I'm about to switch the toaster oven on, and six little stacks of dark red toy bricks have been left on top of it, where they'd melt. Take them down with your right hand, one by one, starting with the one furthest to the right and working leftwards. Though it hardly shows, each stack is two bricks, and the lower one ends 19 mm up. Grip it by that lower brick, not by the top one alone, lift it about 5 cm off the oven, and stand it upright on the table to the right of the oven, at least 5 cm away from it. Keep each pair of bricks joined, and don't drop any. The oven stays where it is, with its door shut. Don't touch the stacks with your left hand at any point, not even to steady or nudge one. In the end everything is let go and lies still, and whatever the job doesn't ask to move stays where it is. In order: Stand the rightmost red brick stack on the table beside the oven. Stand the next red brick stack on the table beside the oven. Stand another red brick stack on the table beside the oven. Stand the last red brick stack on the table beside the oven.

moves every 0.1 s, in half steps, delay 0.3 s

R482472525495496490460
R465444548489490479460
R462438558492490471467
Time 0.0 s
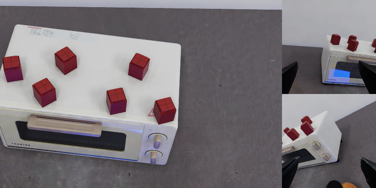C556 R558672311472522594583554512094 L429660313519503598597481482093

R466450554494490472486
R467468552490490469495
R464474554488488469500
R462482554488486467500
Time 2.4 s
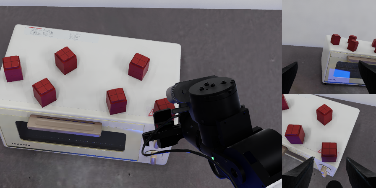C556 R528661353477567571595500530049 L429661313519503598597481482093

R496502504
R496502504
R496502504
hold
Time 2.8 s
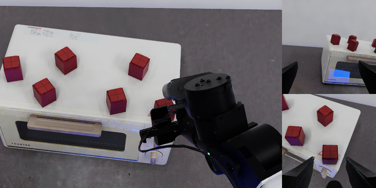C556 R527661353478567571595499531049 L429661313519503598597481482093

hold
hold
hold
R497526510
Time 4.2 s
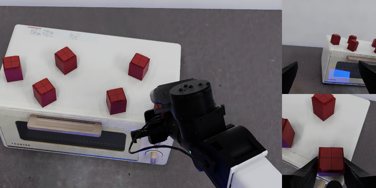C556 R525676361479567571595498531031 L429661313519503598597481482093

R500502500500500502471
R500476500
R500450498
R500430500
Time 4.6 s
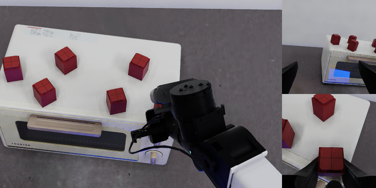C556 R525676361478567571595498531031 L429661313519503598597481482093

R500432498
R500462496
R500490496
R500506498
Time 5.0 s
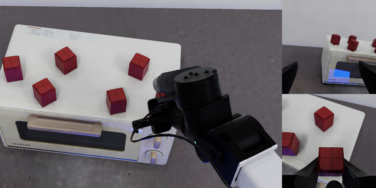C556 R525664362478566572595498531031 L429661313519503598597481482093

hold
hold
hold
R523500514
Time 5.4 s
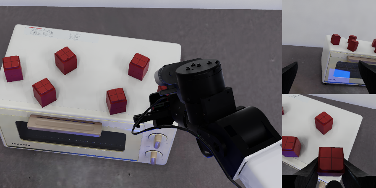C556 R525663361478567571595498531031 L429661313519503598597481482093

R546500527
R562504536500504498490
R560504538
R556510538502502500490
R556512540502502500490
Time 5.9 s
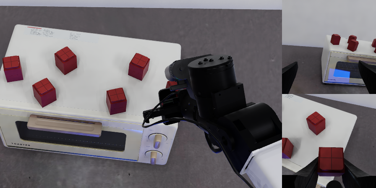C556 R533664365480568571596499529031 L429661313519503598597481482093

R553518542502504500490
R551522541500504500490
R547524543502504500490
R545526543502504500490
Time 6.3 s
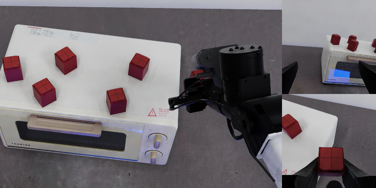C556 R544667372482568571597499525031 L429661313519503598597481482093

R543532543502506498490
R541534543502506498490
R537538545502506500490
R535542544502506500490
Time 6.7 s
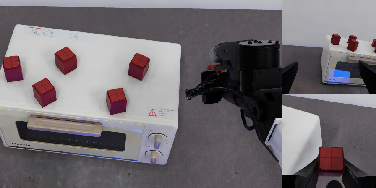C556 R553672380485568572598499521031 L429661313519503598597481482093

R531546544502506500490
R527548542504506500490
R523552542504508500490
R521554539502508500490
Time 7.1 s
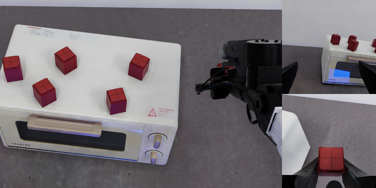C556 R560681388489568572599499516031 L429661313519503598597481482093

R519558539500508500490
R519558539500508498490
R517556539502510498490
R515556539504510498490
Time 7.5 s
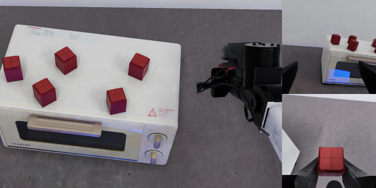C556 R563692395492568573599499512031 L429661313519503598597481482093

R512558537504508500490
R510560537502508500490
R508558537502506500490
R506560534502506500490
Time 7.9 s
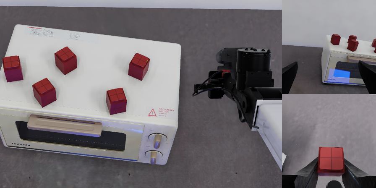C556 R565703401496568573600499507031 L429661313519503598597481482093

R504558532
R502552528
R501538522
R501532518
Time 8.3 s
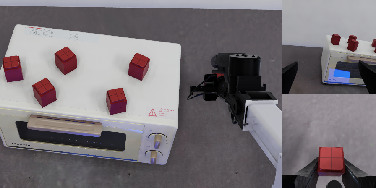C556 R566715407498568573600499504031 L429661313519503598597481482093

R501526516
R501526514
R501522510
R501518508
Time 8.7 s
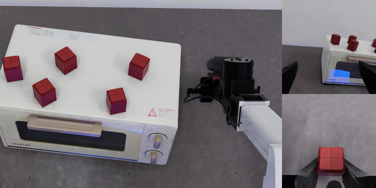C556 R566721411498568573600499504031 L429661313519503598597481482093

R501516508
R501516508
R502518506
R502518506
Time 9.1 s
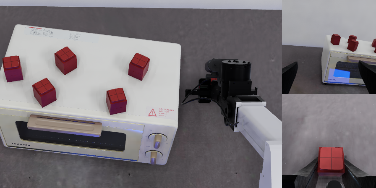C556 R565724412498568574600499504031 L429661313519503598597481482093

R502512504500502498519
R502508502500502498519
R502504502500502498516
R502504500
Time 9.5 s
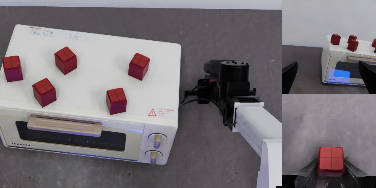C556 R565727413498568573600499504032 L429661313519503598597481482093

R502506500
R502508500
R502506500
hold
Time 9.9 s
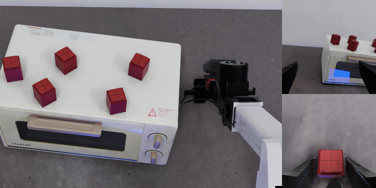C556 R565726413499568574600498503048 L429661313519503598597481482093

hold
hold
hold
R501458486
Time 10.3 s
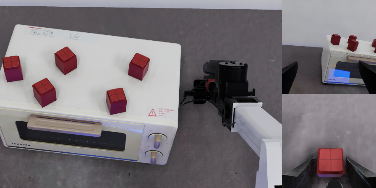C556 R566727413499568574600498503048 L429661313519503598597481482093

R502416472
R500384466502496500500
R498382466504490502500
R491400459500476502500
R485406455498466502500
R481412459500460502500
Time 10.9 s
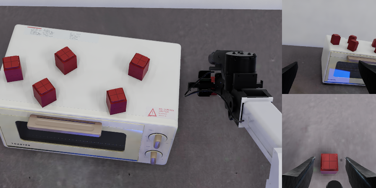C556 R565708409497566575600499505048 L429661313519503598597481482093

R472414462502458502500
R466424464504456502500
R460428461504456502500
R456434463504456502500
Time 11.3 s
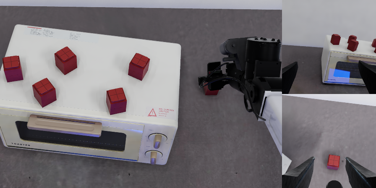C556 R563691402481565573597500525048 L429661313519503598597481482093

R454436463504456502500
R448442463504456504500
R444446462504456504500
R440452464504458504500
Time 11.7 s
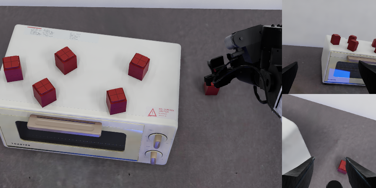C556 R555679397462563568587500549048 L429661313519503598597481482093

R436460464502460504500
R434474466500462502500
R434478466500464502500
R432480468502466504500
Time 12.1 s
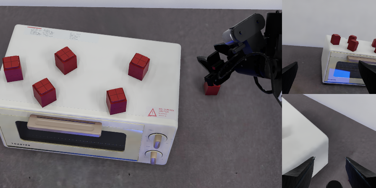C556 R546669391445560558573500569048 L429661313519503598597481482093

R430482469502468504500
R434486472500472504500
R444492474500478504500
R455496479500482502500
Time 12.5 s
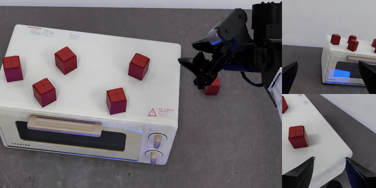C556 R534665387434558547558499582048 L429661313519503598597481482093

R473496486500488502500
R477498486498492502500
R477498486498494502500
R475498488498494502500
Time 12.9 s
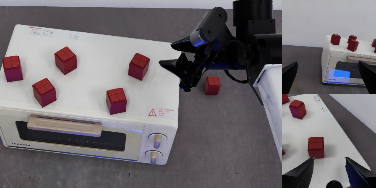C556 R525664384429558541549499587048 L429661313519503598597481482093

R479498491498494502500
R483498491
R483500491
R483498491498496502500
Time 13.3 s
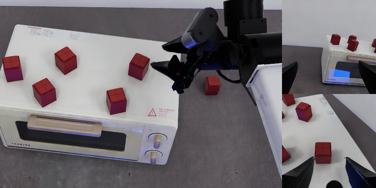C556 R522663383428557539547499588048 L429661313519503598597481482093

R486498493
R492500493
R496500496
R498500496
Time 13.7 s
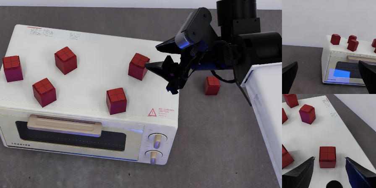C556 R519663382427557538545499589048 L429661313519503598597481482093

R498498496
R498498496
R498500496
R498500496
R498498496
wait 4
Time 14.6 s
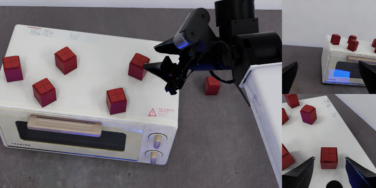C556 R519663382427557537545500589048 L429661313519503598597481482093

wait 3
R492520503
R482540507
R475552514
R475550520
R481540521
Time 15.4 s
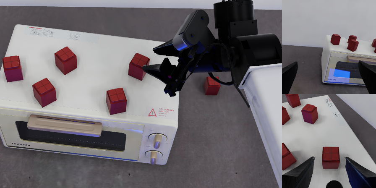C556 R517667381426557535544502590048 L429661313519503598597481482093

R485536519
R495522514502502498460
R501512510502502498460
R503508508502502498466
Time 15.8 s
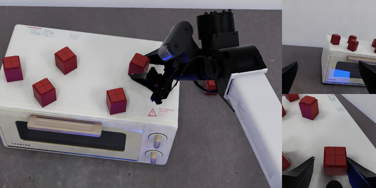C556 R512674383426557535544501590048 L429661313519503598597481482093

R503508508502502498471
R504508506500502498471
R504508506500502498471
R504480504
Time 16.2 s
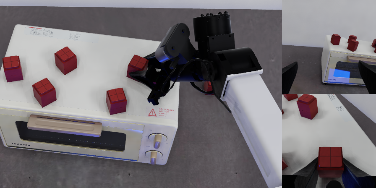C556 R512675384425556536544500590031 L429661313519503598597481482093

R504454504
R502432500
R502430498
R502464496
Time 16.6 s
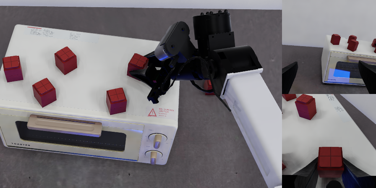C556 R512671385426557537545500590031 L429661313519503598597481482093

R502492496
R500504498
hold
R500496500
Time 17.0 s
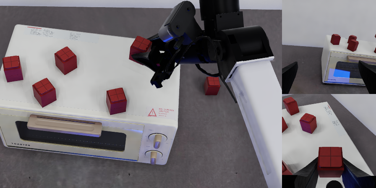C556 R512662384426557537545500589031 L429661313519503598597481482093

R500496500
R500496500
R500496500
hold
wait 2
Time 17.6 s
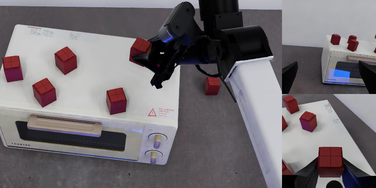C556 R512663385427557537545500589031 L429661313519503598597481482093

hold
R526500504500504500490
R554502508500508500490
R573502513500514500490
R573500513502518500490
R567504512504522500490
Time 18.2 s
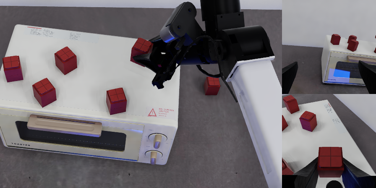C556 R516664385427558537546501589031 L429661313519503598597481482093

R565506514504524500490
R571512519504530498490
R571516519502532498490
R571520521502534500490
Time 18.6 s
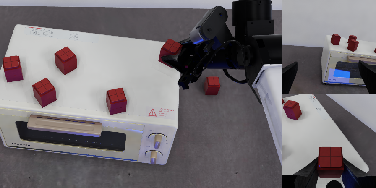C556 R530665387432557546557501582031 L429661313519503598597481482093

R567522520502534500490
R565528520502536500490
R563532520504538498490
R559538522504538498490
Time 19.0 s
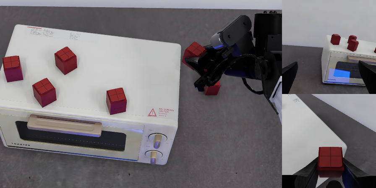C556 R543671390443558558572501570031 L429661313519503598597481482093

R557540522504540498490
R551544521504540500490
R549544521504540500490
R543548521504538500490
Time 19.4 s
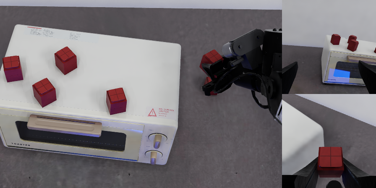C556 R553680393457558569585500552031 L429661313519503598597481482093

R541552519504536498490
R533558518504536498490
R529562518504534498490
R523562518504532500490
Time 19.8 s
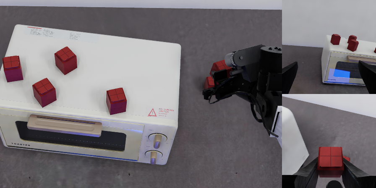C556 R561690395474558577595500532031 L429661313519503598597481482093

R521562517504530500490
R517564515504528500490
R513564515504526498490
R511560513504518498490
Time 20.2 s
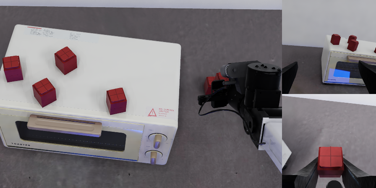C556 R565703398488559580599499515031 L429661313519503598597481482093

R507552510504512500490
R507538510504508500490
R505530508504506498490
R504524506504504498490
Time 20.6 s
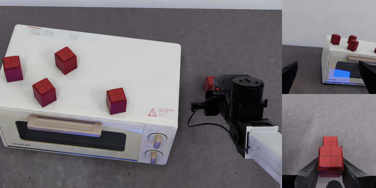C556 R566716399496559581600499505031 L429661313519503598597481482093

R502522504
R502520504
R502516504
R504514502
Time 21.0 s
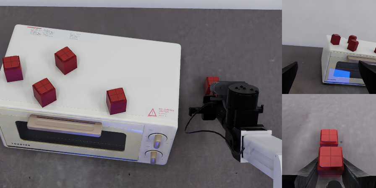C556 R566722400497558582600499504031 L429661313519503598597481482093

R504512502
R504512502
R504512502
R504508500502504500519
